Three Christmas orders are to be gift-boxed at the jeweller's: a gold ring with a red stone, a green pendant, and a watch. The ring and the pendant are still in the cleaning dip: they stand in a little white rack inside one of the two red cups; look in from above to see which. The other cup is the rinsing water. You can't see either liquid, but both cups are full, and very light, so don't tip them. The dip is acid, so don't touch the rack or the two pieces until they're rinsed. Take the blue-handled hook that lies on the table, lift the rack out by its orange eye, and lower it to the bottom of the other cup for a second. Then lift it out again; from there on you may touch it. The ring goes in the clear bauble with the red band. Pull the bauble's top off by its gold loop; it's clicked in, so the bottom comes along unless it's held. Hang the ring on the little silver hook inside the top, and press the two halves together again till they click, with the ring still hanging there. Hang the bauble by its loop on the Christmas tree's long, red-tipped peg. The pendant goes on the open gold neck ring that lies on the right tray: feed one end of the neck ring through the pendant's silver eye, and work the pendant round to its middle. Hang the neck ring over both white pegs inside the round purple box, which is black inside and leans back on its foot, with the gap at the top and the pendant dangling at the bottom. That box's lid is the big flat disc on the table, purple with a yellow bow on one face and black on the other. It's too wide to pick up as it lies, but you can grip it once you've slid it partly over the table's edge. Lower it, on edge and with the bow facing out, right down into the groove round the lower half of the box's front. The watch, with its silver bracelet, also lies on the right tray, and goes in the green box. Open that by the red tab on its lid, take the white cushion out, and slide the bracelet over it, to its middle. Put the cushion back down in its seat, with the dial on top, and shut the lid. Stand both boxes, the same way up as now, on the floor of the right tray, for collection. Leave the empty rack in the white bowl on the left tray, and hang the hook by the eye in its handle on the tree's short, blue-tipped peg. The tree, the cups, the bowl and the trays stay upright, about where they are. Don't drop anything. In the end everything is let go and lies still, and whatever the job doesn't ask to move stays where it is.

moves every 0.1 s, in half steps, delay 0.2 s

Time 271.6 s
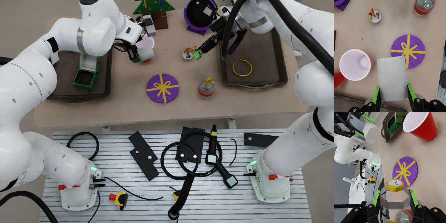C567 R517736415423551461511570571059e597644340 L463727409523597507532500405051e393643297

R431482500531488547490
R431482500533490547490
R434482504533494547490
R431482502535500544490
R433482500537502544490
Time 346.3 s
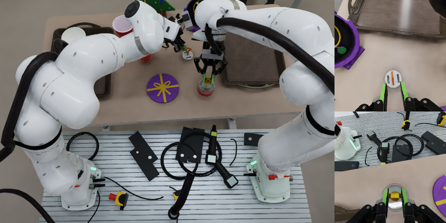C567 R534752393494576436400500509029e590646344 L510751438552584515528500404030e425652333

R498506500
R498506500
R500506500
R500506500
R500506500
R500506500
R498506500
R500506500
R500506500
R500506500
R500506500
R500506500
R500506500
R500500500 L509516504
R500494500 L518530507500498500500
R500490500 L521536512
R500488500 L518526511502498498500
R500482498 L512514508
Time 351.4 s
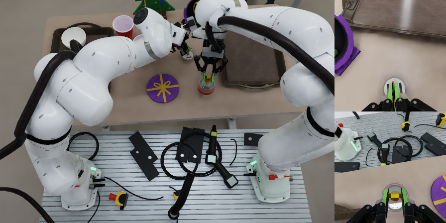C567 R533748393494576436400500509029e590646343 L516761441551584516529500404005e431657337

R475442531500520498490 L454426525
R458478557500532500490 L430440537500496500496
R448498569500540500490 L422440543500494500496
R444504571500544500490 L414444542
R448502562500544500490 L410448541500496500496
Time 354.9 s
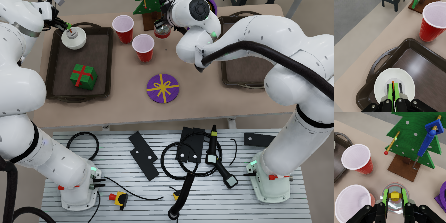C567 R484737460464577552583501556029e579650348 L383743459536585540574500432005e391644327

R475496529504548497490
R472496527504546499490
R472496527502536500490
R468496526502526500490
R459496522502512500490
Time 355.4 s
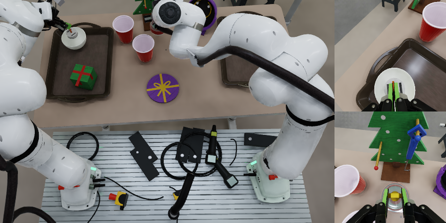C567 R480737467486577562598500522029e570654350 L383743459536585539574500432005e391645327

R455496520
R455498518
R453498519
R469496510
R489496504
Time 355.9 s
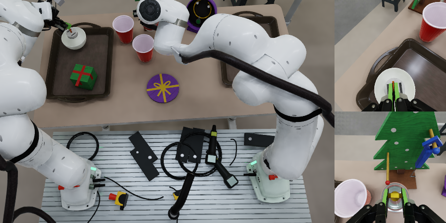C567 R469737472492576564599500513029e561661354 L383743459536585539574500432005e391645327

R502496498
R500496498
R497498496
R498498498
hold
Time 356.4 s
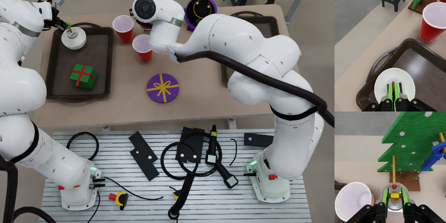C567 R468737473492577564599500513029e559663356 L383743459536585539574500432005e391645327

hold
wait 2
R500500502 L500528500
R499502506 L498554500
R498504509 L498568500
R496506511 L499554504
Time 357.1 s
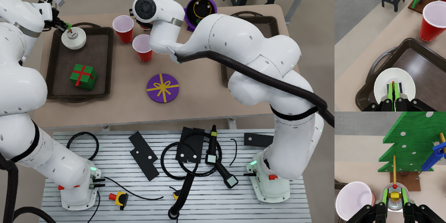C567 R467736473491576564599500514029e559663356 L382746459536584539574500432005e392645328

R496504509 L498524502
R498502511 L496514501
R496500513 L500510500
R495502517 L500516500
R495502517 L500520500
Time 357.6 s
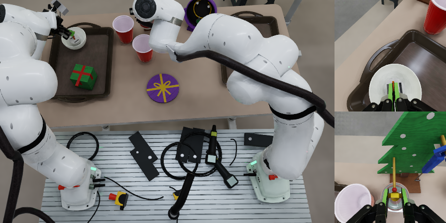C567 R467737475491576564599500514029e559664357 L382756459536584539574500432005e396647335

R497500515 L498510500
R497500515
R495502517
R495502519
R497502515
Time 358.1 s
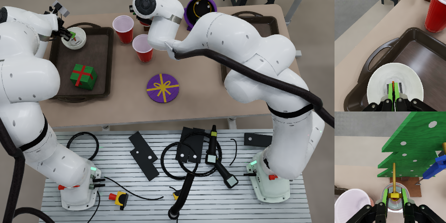C567 R467737479491576564599500514029e558666358 L382759459536584539574500432005e397648337

R496500513
R496500513
R497502515
R498506509
R496510503
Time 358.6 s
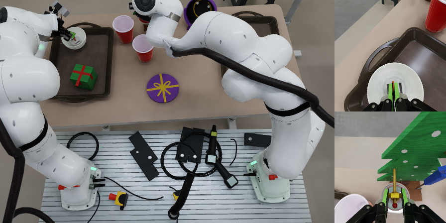C567 R466737482491576564599500514029e557668360 L382759459536584540574500432005e397648337

R498508500
R498504502
hold
hold
hold
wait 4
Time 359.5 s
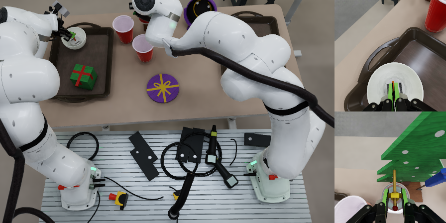C567 R466738483491576564599500514029e556669361 L382759459536585539574500432005e397648336

hold
R500502500498500500517
R500502500498500500517
R500502500500500500517
R500498500500500500510
R500496500
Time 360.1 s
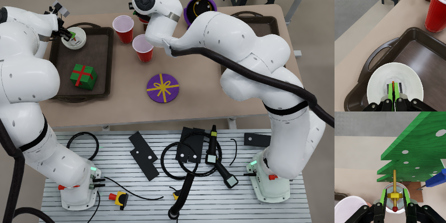C567 R466739483491577563599500514041e556669361 L382759459536585539574500432005e397648336

hold
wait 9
R502476479
R507454460
R516448444499496492500
R522462443498494488500
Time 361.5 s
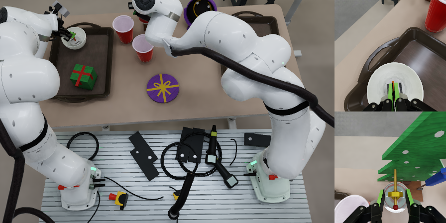C567 R466736481491577563599501514046e557668360 L382759459536585539574500432005e397648336

R527492448495480470500
R533504447494468456500
R537512444491466451500 L500500500500500500524
R537514446491466453500 L500500500500500500524
R539518444489466453500 L500500500500500500522
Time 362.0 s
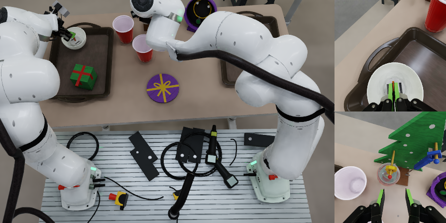C567 R473730466500581559592477532046e563659353 L382759459536585539574500432006e397648336

R537516444488464455500 L500502500500500500513
R534514443488464455500
R533514445487464454500
R530516444487464454500 L501454496
R528516444486464456500 L502410491500502500500
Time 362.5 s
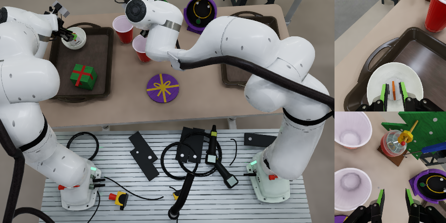C567 R482735451517583552559449563046e566655348 L382759459536585539574500432029e396647335

R530514444486464456500 L513388461499520506500
R530514444485466454500 L518410434494536511500
R526514440483466454500 L539436422493540516508
R522514441484464456500 L551440426495538515508
R522514443482466457500 L569458424497538515510
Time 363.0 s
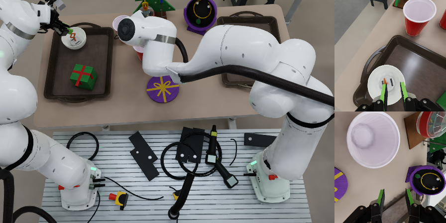C567 R490739436535580549509445583046e567653344 L386739450538587532560503420030e387643319

R522516441482466457500 L574466427497538515500
R517514440482466455495 L583478434497538517508
R515516440482466455495 L588484437497536517500
R515516440480468455495 L591494441499536514507
R512516441480470455500 L592500445499538514500
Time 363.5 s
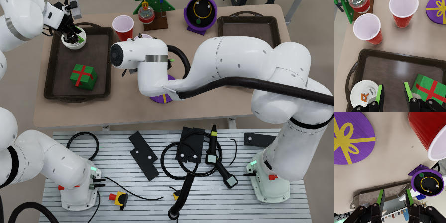C567 R495743419550571549461467586044e565653341 L405729432534593516527507404043e380643303

R510514441480470455500 L593508451499538514508
R507516440479470453500 L597514454499538514500
R505516440477472453500 L596524460501538514507
R505514438477474453500 L595530464501538514500
R501514437477474453500 L593540473501538516506
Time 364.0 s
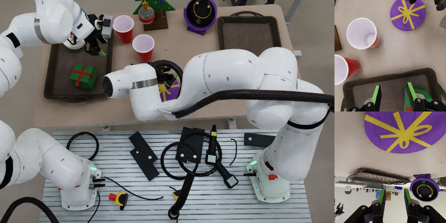C567 R499748402563558552432509573041e559656338 L431730418525597505490508401054e381643301

R499514437477474451500 L594546479503538516500
R497516438475476452500 L589558488503538514500
R495516438475478452500 L586566492503538514500
R492514436475480450500 L574576505503538514500
R492514434476480449500 L571580511503538514500
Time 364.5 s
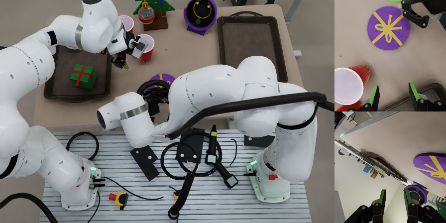C567 R500752384572540556432555547041e550662335 L455743411513599499455505411060e391642310

R488516433476482449500 L557590522503538514500
R486516435476484449500 L550594527504538513500
R484514434476488447500 L528556519503522508500
R481516432476488447500 L509514506
R480518435478490447500 L494486499
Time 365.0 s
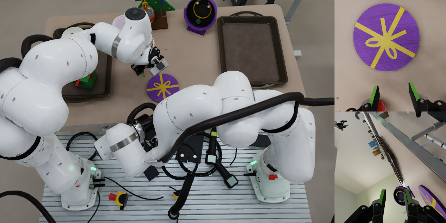C567 R499756366576519562462590519041e538673330 L470765414500600500427500431060e409645324

R478520437478490447500 L493494497
R483540460488494468500 L498506500
R488560480496498489500 L501502504
R496570501
R496574503
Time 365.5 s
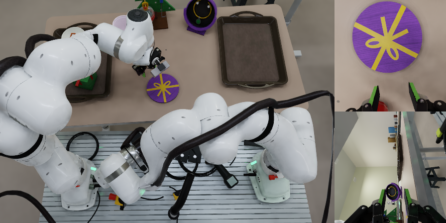C567 R495764351575500566500600500041e527690323 L470765414500600500426500432060e410646326

R496546501
R496514499
R496492501
R498496500
hold
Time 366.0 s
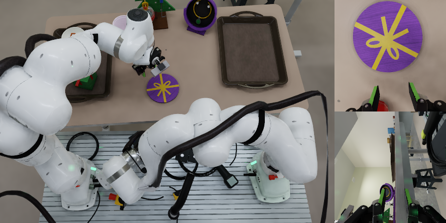C567 R495775351575500566500600499041e524698323 L470765414500600500426500432060e410646326

hold
hold
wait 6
L502520500
L502538502
L505548505
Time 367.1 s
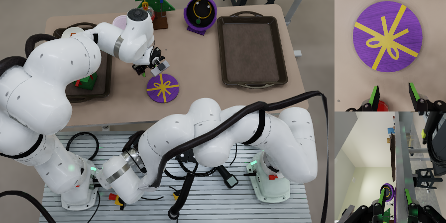C567 R495775351575500566500600500041e524698323 L470765414500600500426500432060e411646326

L505540505502502500500
L502522502
L502516500
L500514500
L500516500
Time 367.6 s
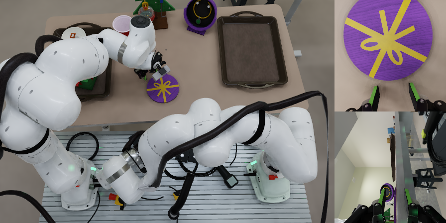C567 R495775351575500566500600500041e524698323 L471774415499600500426500433060e415648329

L507510493
L514504485
L500500500
L500500500
L491500506
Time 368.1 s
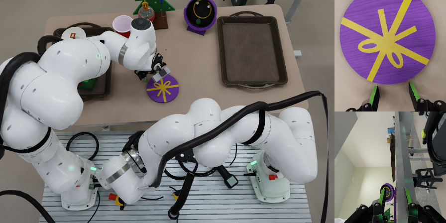C567 R495775351575500566500600500041e524698323 L472776414499600500426500433060e415648330

hold
L504500497
hold
hold
hold
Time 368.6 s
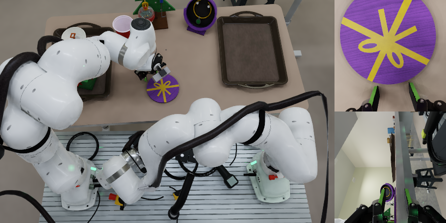C567 R495775351575500566500600500041e524698323 L471776415500600501426500433060e415648330

hold
L505498495498500500500
L510496490
L514496485
L514496485
L516498479
L522500474
L529500468
L529500468
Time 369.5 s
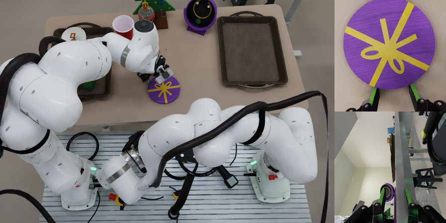C567 R495775351575500566500600500041e524698323 L475776411500600500426500433060e416648329

L527498469
L528500466
L529500468
L529500468
L527498469
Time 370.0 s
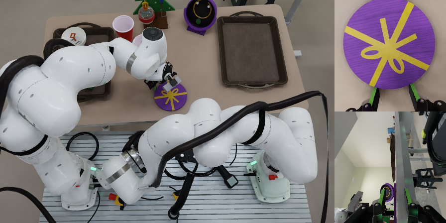C567 R495775351575500566500600500041e524698323 L483776402500600499426499433060e416647327

L526498467
L528500466
L529500468
L529500468
L529500468
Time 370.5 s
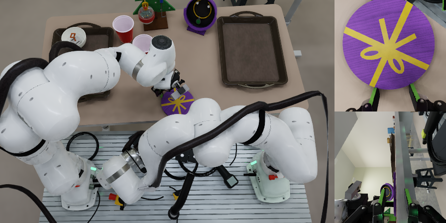C567 R495775351575500566500600500041e524698323 L491776393500600499426499433060e417647324

L527500471
L522500476
L517500483
L511500492
L509500492
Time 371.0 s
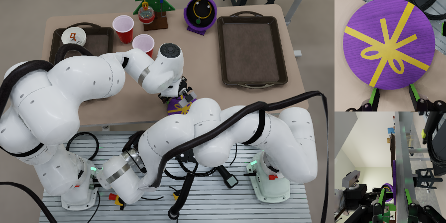C567 R495775351575500566500600500041e524698323 L497776386500600499426499433060e418647323

L509500494
L512500490
L512500490
L511500492
L511500492
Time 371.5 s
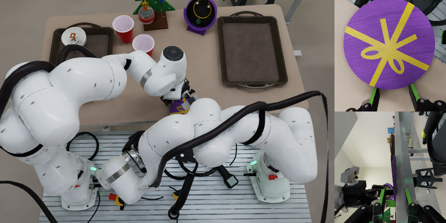C567 R495775351575500566500600500041e524698323 L500776383500600500426500433060e419647322

L507500495
hold
hold
hold
hold
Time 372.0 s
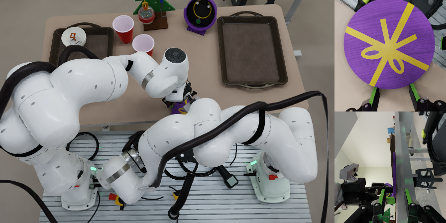C567 R495775351575500566500600500041e524697323 L501776382500600500426500433060e419647322

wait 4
R515498514 L493474507
R531498527 L488448512
R534498530 L464438517492498503500
R524498522 L444452514483496507500
R511498504 L459480512487498504500
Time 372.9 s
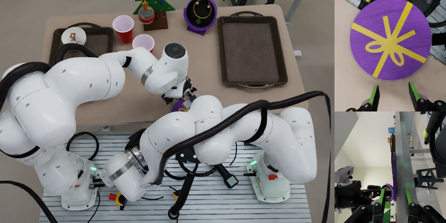C567 R498774355575500566501600500041e525695324 L499769384499600499426499433060e417646321

R509500502 L461488509486496503506
R512500508 L449492501480494504506
R514500512 L429486513477492506500
R510500508 L432480517478492504500
L438484507480492504500
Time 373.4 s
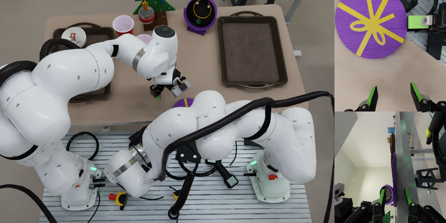C567 R502774357575500566501600500041e526692327 L485764387494599484430484430066e412645322

L435484510480492502500
L459488508486496501500
R500498500500500502460 L462486505488496500507
R500498500500500500460 L454488504486492501507
R502498500500500500463 L430484515482488499505
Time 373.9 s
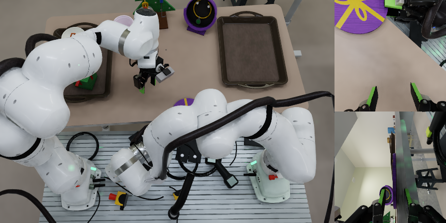C567 R502774358575500566500600500039e527691327 L470760390492595469435471429067e409645324

R502500500500500500473 L457488512489494498500
R500500500500500500483 L467488506491494498500
R500500500500500500492 L456488506489492498500
R500500500500500500492 L428482515485488495500
R500500500500500500492 L455486510491492496500
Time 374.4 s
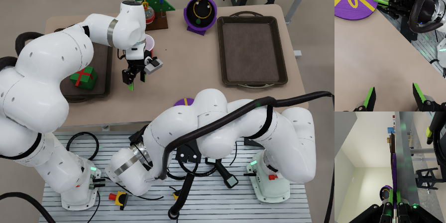C567 R502774358575500566500600500008e527691327 L457757392494591458441463428073e407645326

L468490504495494495507
L458488506495490495507
L429482513490486492505
L455488508495492493500
L467492506497492492500
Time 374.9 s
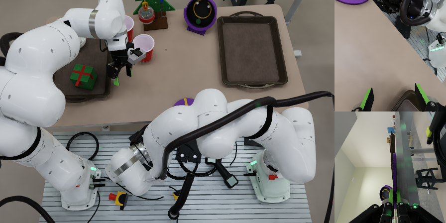C567 R502774358575500566500600500008e527691327 L443754396502587451447459426080e404645327

L459492510496488491500
L428486515496484487500
L454490506498492490500
L468492504501492492508
L457496510500488490508
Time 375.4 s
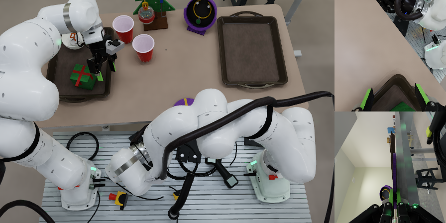C567 R502774358575500566500600500008e527691327 L428751399513585448452460422080e399645327

L428494517501484484506
L454494506502492487500
L469496506504492489500
L457498512506488487500
L428500517509482480500
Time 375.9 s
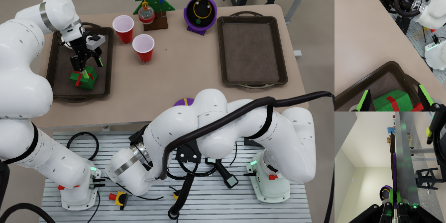C567 R502774358575500566500600500008e527691327 L416749402525583451456464418088e395644326

L456500506506490487500
L471502507508490486500
L460506515511488484500
L436506516512484479500
L441508511513486481500
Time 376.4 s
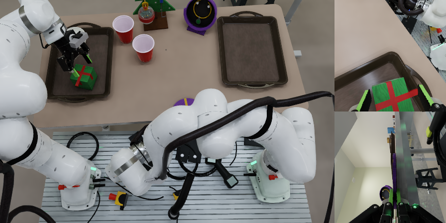C567 R502774358575500566500600500008e527691327 L404749405540582459462474411088e392644326

L460510515511488484500
L458514514512488486500
L473508507508494488500
L483504507508494490500
L485506509507494493500
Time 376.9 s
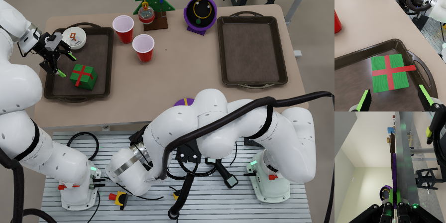C567 R502774358575500566500600500008e527691327 L389751408556579473471488405088e389645327

L477508506509494492500
L485506505507496493500
L489506506505496493500
L487506506505496495500
L489502506505496495500
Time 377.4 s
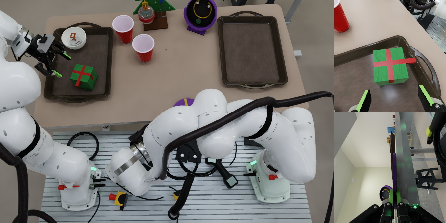C567 R502774358575500566500600500008e527691327 L384753409561576479474495404088e388645328

L489500506507496493500
L491504504505498495500
L496504501
L503500504
L503498504
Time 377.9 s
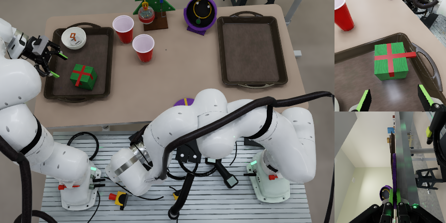C567 R502774358575500566500600500008e527691327 L381754410564575484477499403088e387646330

hold
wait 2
R500490500 L522520496
R500480500 L539542491
R500456500 L545554490
R500442498 L537544493
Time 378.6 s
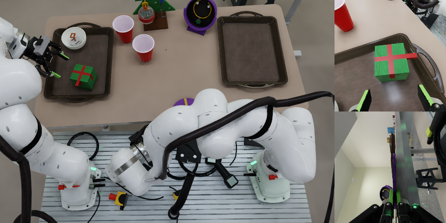C567 R502773358575500566500600500008e528689327 L384756410565574483476499403088e388646330

R502412498 L530532495
R502394500 L530532495
R508398513497512507493 L528534495
R515418526496524513492 L526534495
R527464550492544522493 L516520499
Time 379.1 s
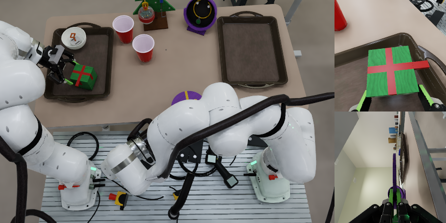C567 R502753358576501565499600500008e533679328 L393766407565575484476499403088e390646331

R529494560491556528493 L506506501
R525510558492562534493 L498498502502498500460
R518506554496560531493 L498498500500498500460
R509504547500558531493 L500500498500500500460
R505504550501560530493 L500500500500500500460
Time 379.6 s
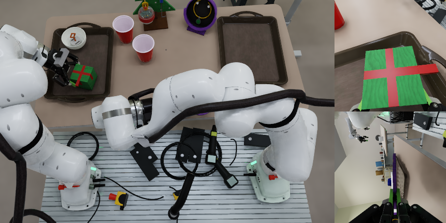C567 R509746371593524526475597499008e541672339 L395769407565575484477499403081e391646332

R498506557501562530493 L500500500500500500460
R493504560503562530493 L500500500500500500460
R488500565505562530493
R484502568505562528493
R487498582507562527493
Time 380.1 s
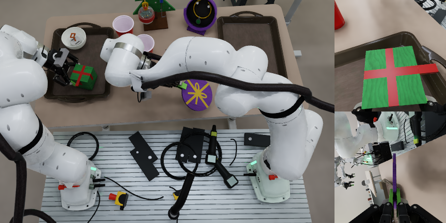C567 R510747387583550476454586522008e547673354 L395769407565575484477499403077e390646332

R486496588507562525493
R487492596509562525493
R488490602508562523493
R495488607508558523493
R499486606508556521493
